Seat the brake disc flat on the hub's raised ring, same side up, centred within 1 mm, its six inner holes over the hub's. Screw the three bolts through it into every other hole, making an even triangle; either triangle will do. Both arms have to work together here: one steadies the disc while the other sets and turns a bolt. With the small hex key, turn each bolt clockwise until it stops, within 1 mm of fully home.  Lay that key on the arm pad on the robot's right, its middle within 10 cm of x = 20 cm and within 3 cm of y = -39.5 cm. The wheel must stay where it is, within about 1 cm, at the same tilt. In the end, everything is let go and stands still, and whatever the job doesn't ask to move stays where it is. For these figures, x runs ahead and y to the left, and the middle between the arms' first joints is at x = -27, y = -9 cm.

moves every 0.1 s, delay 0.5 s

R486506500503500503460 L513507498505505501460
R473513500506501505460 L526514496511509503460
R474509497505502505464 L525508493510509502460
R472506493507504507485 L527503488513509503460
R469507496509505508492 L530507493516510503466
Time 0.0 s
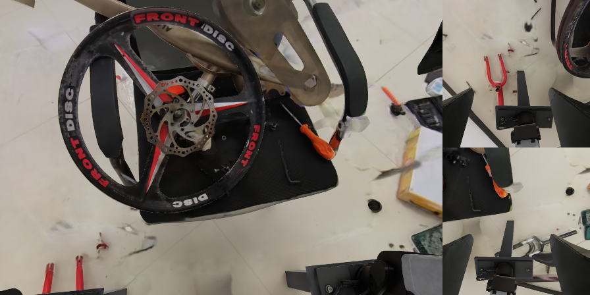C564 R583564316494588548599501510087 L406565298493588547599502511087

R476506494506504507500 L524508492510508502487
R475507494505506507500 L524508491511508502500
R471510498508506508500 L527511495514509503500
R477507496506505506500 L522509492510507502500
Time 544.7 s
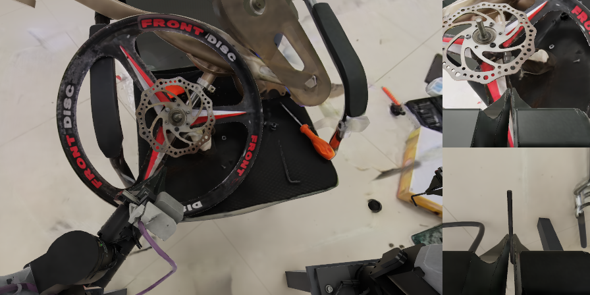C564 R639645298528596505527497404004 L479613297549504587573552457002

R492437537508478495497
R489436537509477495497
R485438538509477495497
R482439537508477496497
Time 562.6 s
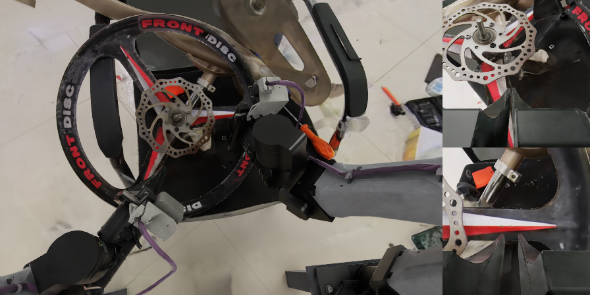C564 R510621326463528589592527530015 L479613297549504587573552457002

R501504499
R500504499
R501504500
R501504500
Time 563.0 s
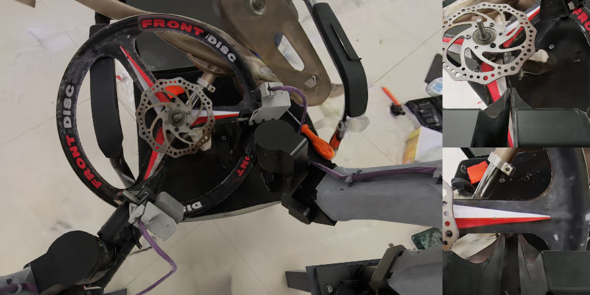C564 R512623325465529589592526528015 L479613297549504587573552457002

R500504500
R500503500
hold
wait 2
R502502500499500499500
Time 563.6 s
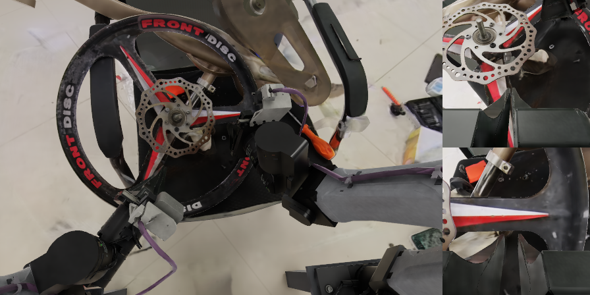C564 R512624325465530589592526528015 L479613297549504587573552457002

R503503501498501499500
R504505501
R504506501498500498500
R503507500497500498500
R503508499497500498500
R503508500497500498500
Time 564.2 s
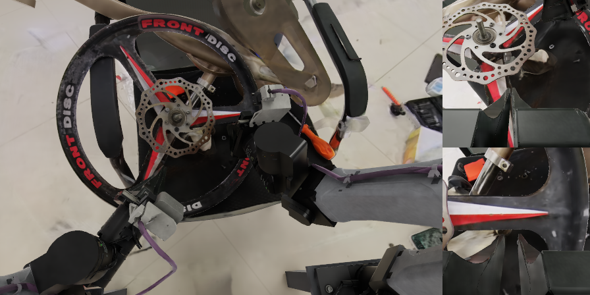C564 R512624324465531589593525528015 L479613297549504587573552457002

R503508501497499498500
R502507504497499499500
R500505506
R499504508
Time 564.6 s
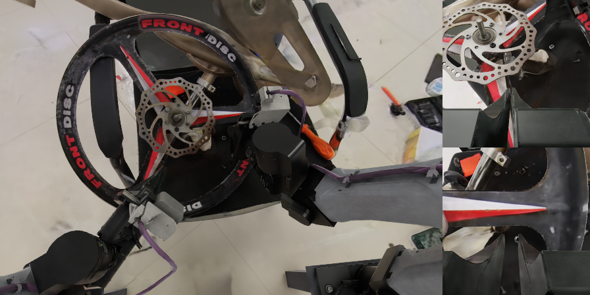C564 R513626324466533588593524527015 L479613297549504587573552457002

R497501509
R496497511
R494492513
R493488515502499502500
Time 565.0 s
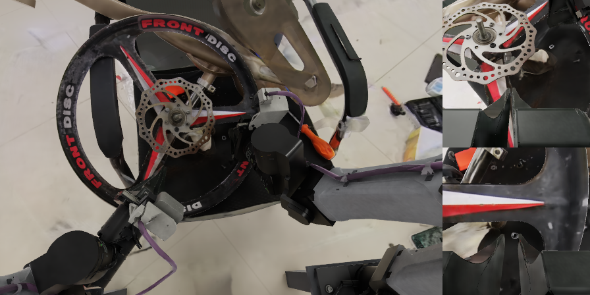C564 R514629324466536587594523527015 L479613297549504587573552457002

R493486516
R494486515503499500500
R495487515504498499500
R496486515504498498500
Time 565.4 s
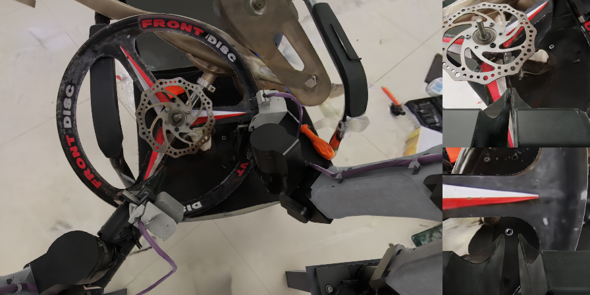C564 R514632324467538586594522526015 L479613297549504587573552457002

R497486515505498498500
R495486514504498499500
R495487512504498500500
R495487512503499501500
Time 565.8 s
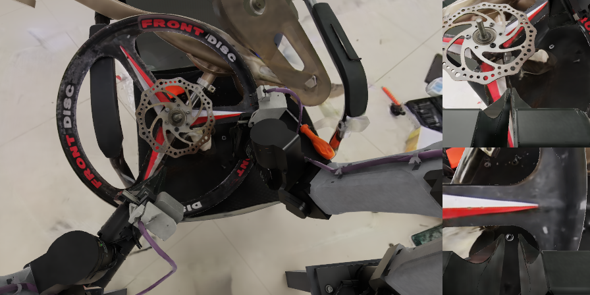C564 R514630326467537587594522526015 L479613297549504587573552457002

R495487512503499501500
R495487512503500501500
R495487512503500501500
R498489510503500501500
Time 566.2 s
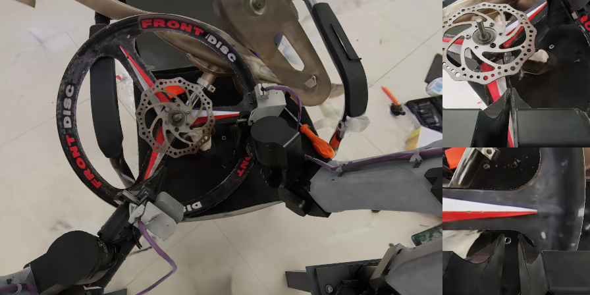C564 R514630327467537587594519528015 L479613297549504587573552457002

R501492508
R501492508502502501500
R501492507502502501500
R501492507502502501500
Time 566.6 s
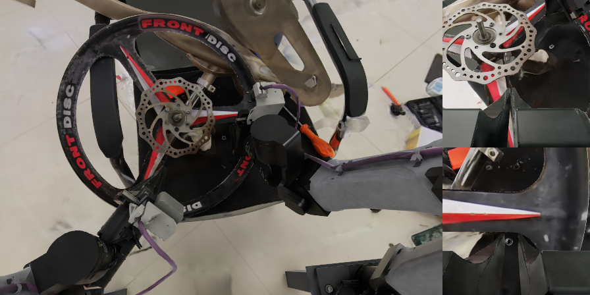C564 R513629328465537586593520530015 L479613297549504587573552457002

R502490508503502501500
R502489509503503501500
R503487510503503501500
R503485511503503502500
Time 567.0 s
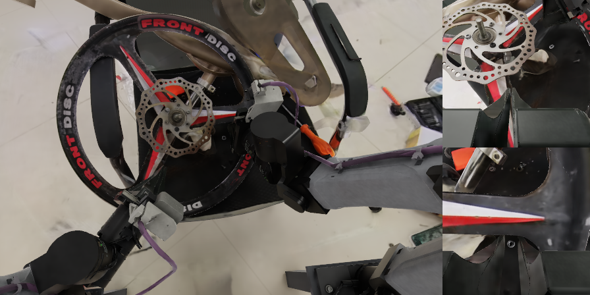C564 R513629328464537586593519531015 L479613297549504587573552457002

R503484511503503502500
R504482512503503502500
R504480512504503502500
R505478512504504503500
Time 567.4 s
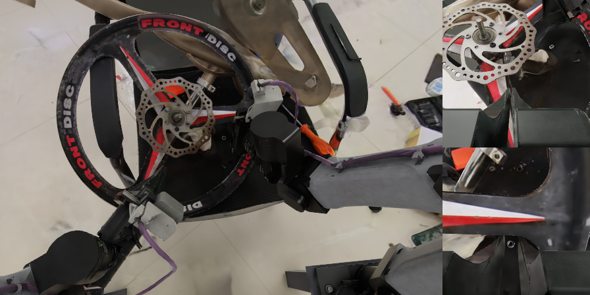C564 R513629328464537585593519531015 L479613297549504587573552457002

R505478512505504503500
R505478512505505503500
R505478511505505503500
R505478512506505503500
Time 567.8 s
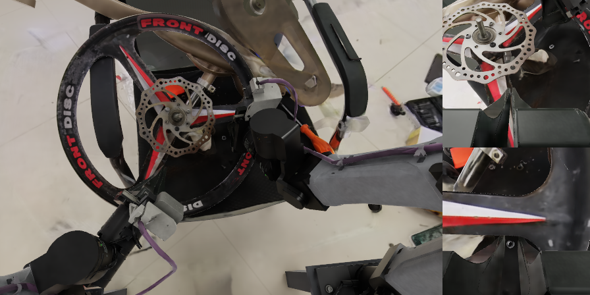C564 R513629328463539584593518532014 L479613297549504587573552457002

R505478512506505503500
R505479511506505503500
R505479511506505503500
R505479511506505503500
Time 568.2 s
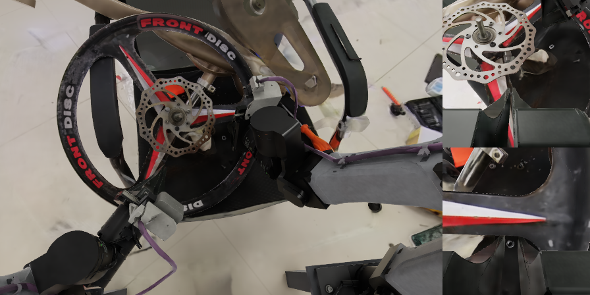C564 R513629328463540584593518533014 L479613297549504587573552457002

R505478512506505503500
R505479512505505503500
R504482511504504502500
R502487509503503502500
R501487509503503502500
R501487510503503502500
R501487510503503502500
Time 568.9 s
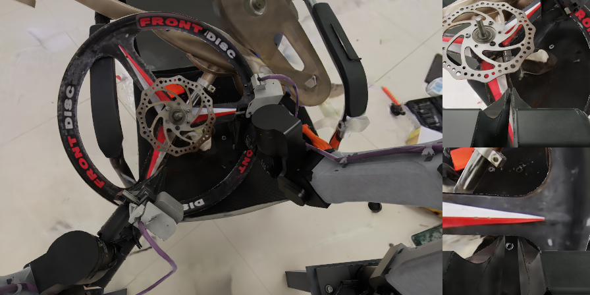C564 R513627330464538585593519531014 L479613297549504587573552457002

R501486510504503502500
R501486510504503502500
R501487510503503502500
R501487510503503502500
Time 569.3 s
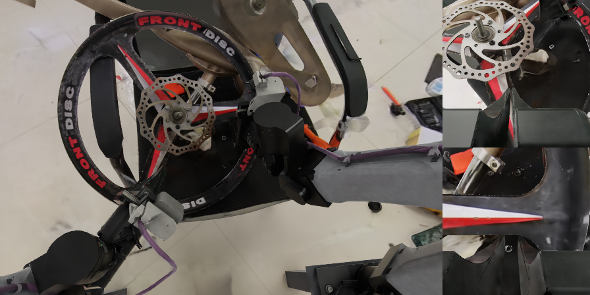C564 R513627330464538585593519531014 L479613297549504587573552457002

R501486510504503502500
R501486510504503502500
R501487510504503502500
R502486511504503502500
R502485512504503502500
R502485512504503502500
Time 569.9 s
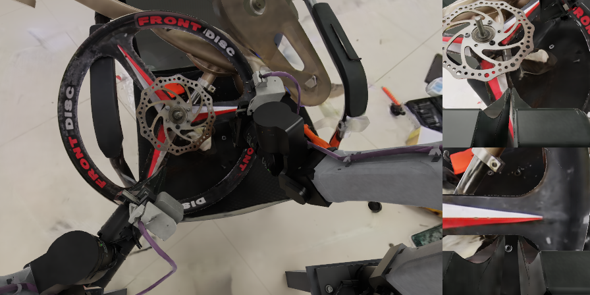C564 R513627330464539585593518532014 L479613297549504587573552457002

R502484513504503502500
R502483514504504502500
R502482515504504502500
R503482515504504503500
R503481516504504503500
R503482515504505503500
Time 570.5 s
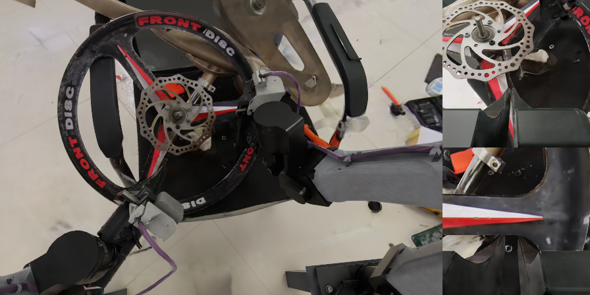C564 R513627330463539584593518532014 L479613297549504587573552457002

R503482515505505503500
R504482515505505503500
R504482515505505503500
R504482514505505503500
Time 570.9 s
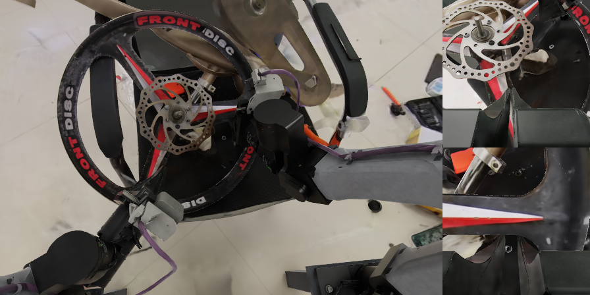C564 R513627330462540584593518533014 L479613297549504587573552457002

R504482514505506503500
R504482514505506503500
R504482514505506503500
R504481514505506503500
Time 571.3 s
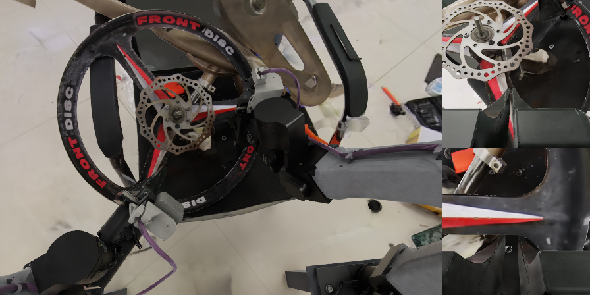C564 R513627331462540583592518533014 L479613297549504587573552457002

R505479514505506503500
R505478514505506503500
R505476514505506503500
R506475513505506504500
R506474513506506504500
R505475513506506504500
R505475513506506504500
R504476512506505504500
